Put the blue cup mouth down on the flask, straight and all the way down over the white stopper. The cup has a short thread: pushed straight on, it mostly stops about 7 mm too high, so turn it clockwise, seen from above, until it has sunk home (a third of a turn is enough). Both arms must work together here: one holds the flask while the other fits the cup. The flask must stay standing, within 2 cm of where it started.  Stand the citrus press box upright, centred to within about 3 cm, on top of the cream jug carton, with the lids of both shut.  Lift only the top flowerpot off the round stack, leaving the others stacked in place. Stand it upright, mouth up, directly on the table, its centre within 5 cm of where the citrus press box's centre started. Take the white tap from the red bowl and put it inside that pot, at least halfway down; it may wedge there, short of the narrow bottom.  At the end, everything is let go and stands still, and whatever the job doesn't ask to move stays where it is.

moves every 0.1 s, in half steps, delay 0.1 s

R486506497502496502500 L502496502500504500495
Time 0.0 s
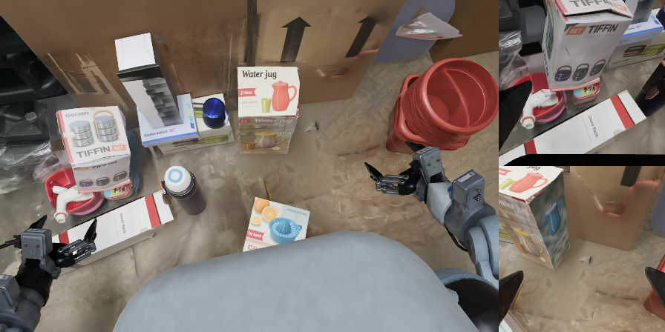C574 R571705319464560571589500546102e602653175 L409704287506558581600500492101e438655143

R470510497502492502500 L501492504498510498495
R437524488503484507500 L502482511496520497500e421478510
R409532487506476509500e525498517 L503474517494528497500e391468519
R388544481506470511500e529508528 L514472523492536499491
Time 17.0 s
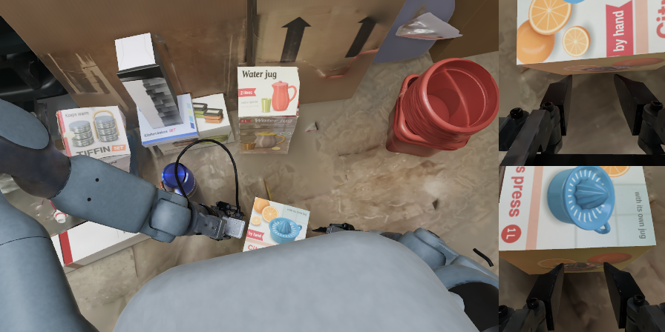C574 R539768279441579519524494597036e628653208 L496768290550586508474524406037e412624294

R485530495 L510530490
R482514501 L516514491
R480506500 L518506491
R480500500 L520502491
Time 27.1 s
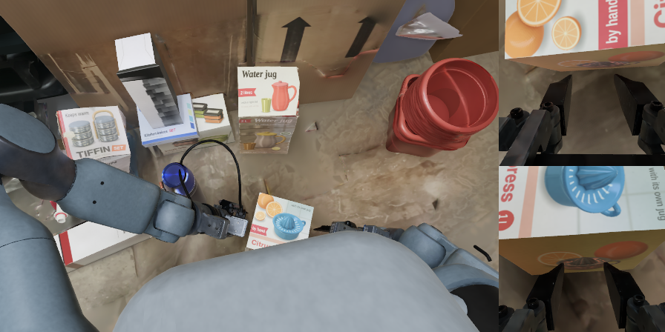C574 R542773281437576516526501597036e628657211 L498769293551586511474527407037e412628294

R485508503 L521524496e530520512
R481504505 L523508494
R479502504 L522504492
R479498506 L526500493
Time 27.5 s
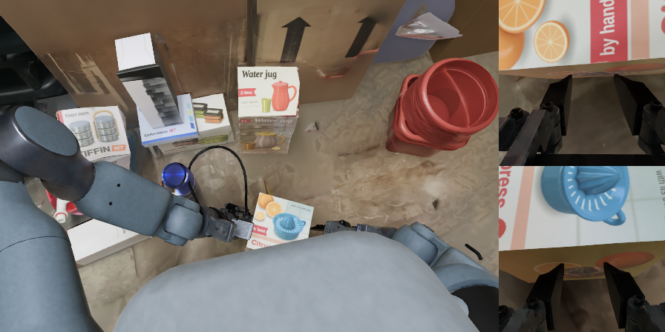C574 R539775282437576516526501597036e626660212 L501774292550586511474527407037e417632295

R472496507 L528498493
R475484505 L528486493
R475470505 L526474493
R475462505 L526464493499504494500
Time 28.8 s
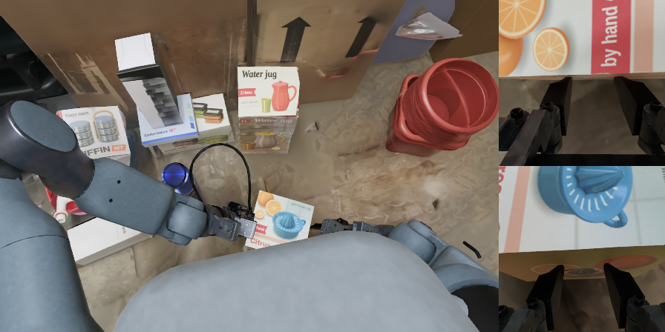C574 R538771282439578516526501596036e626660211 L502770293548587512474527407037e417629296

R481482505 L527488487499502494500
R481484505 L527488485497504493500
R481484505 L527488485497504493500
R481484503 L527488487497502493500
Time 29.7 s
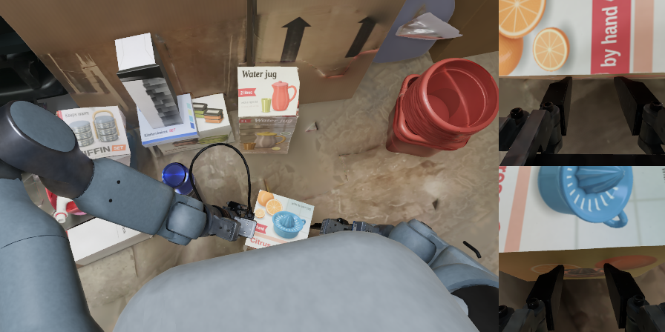C574 R537771282439578516526501596036e626659211 L502770293548587512474527407037e417629296

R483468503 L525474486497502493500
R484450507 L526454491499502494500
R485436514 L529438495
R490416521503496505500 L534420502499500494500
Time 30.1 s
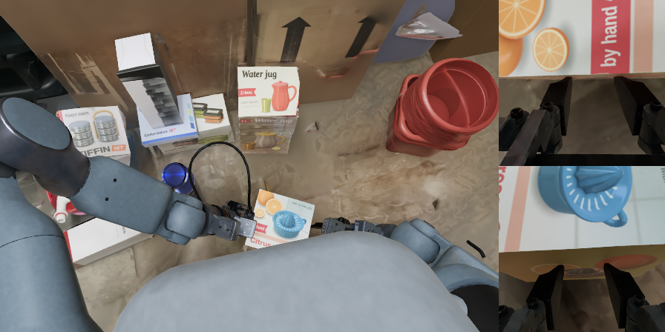C574 R538767282439578516527501596036e628657211 L501766293548587512474527407037e416626296

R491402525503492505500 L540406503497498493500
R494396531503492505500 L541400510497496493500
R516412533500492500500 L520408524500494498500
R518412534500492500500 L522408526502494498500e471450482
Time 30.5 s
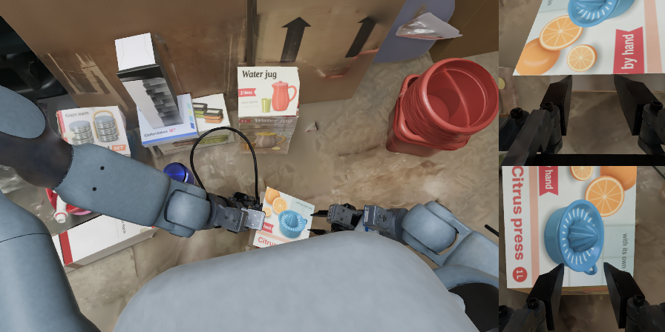C574 R537749288436576514522501597036e633648214 L507749295550586512478526406037e413615295

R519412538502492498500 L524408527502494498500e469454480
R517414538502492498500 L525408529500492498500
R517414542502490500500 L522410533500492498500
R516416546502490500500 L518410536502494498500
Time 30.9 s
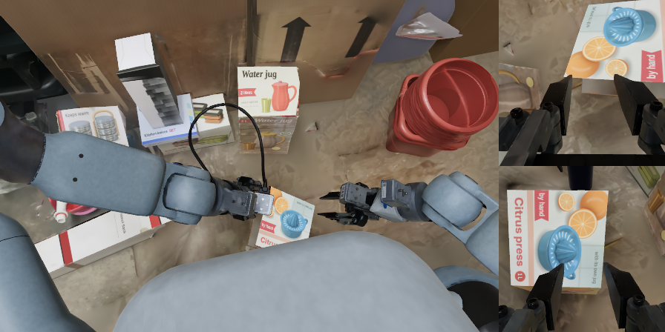C574 R541729296435576509516502599036e638640220 L511730301549586515484526405037e408603292

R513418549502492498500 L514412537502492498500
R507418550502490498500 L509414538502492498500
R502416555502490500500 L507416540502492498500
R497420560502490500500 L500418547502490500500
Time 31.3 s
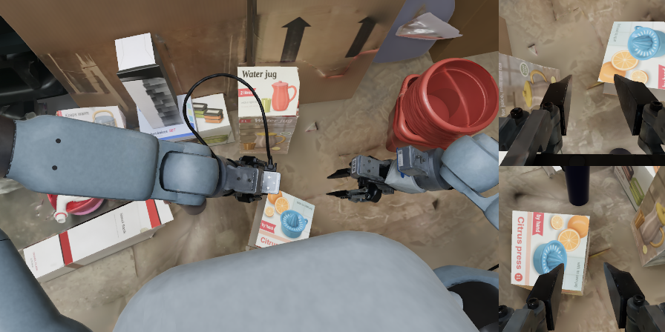C574 R543713305435575504509502600036e641635230 L512713309548585518490526404037e405593288

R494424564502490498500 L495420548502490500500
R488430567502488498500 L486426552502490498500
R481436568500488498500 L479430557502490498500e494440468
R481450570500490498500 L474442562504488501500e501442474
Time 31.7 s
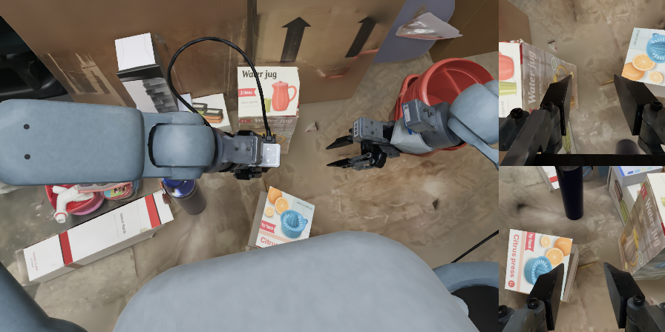C574 R539698318434575499501502600036e642621249 L510699318548585522498526403037e403584282

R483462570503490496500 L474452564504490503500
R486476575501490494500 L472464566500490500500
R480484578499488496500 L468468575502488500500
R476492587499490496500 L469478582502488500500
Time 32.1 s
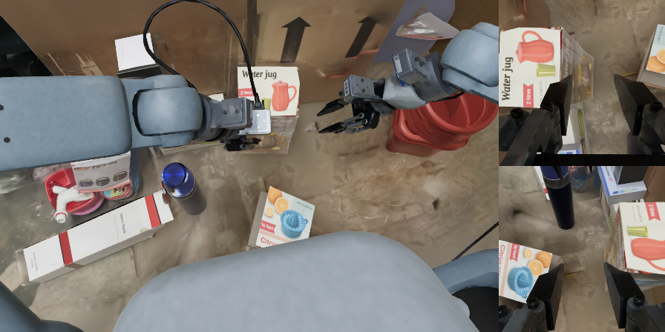C574 R535690331434575496494500600036e636595272 L505692329545586525504526404037e403577279

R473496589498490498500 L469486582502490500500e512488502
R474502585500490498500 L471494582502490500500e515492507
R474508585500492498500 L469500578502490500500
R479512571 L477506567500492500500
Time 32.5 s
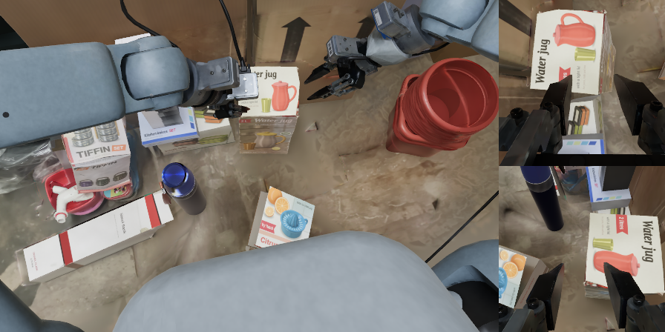C574 R529689348436576491487501599036e622586291 L499689345543585529511527404037e404576280

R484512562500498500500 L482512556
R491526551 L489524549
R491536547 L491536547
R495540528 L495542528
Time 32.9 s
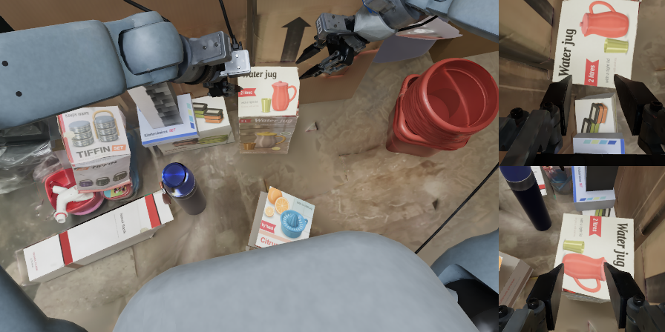C574 R526693361436576490485500599036e613588302 L496692356543585530513527405037e407579283

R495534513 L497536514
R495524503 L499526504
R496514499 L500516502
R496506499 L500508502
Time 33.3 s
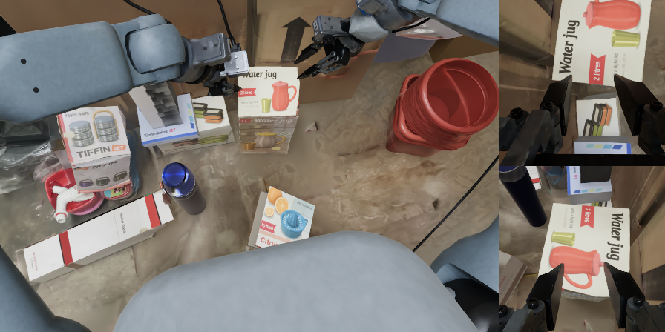C574 R526699364436576490485501599036e609591306 L495698359543585530513527405037e408583286

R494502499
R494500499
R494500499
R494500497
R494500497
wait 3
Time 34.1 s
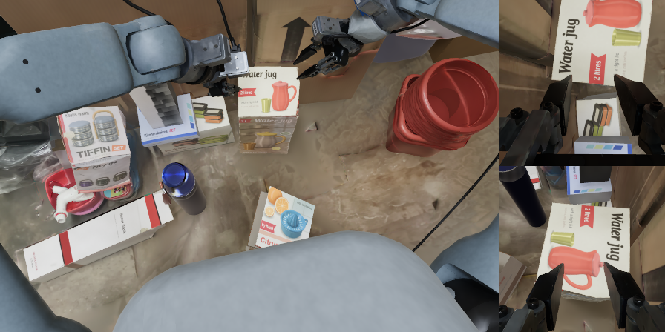C574 R526699364436576490485501599036e609591306 L495699359543585530513527405037e408583286

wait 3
R505504487502502502500 L505506487
R511510472502504502500 L507510475502502498500
R526524436503510505500 L515526442500508498500
R533534410505516507500 L519536420500512500500
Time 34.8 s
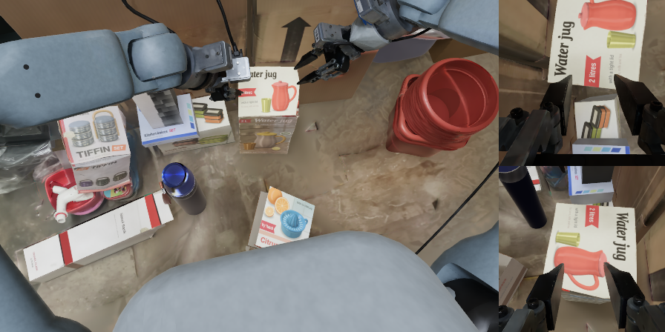C574 R528701359434575495489497599036e616593299 L496701355544584531511529405037e407584286

R534546380502518509500 L524546401500514500500
R530548371504516509500 L525548395500516498500
R524554368505516507500 L524552391498516498500
R519558373503516507500 L524552395500516498500e482540501
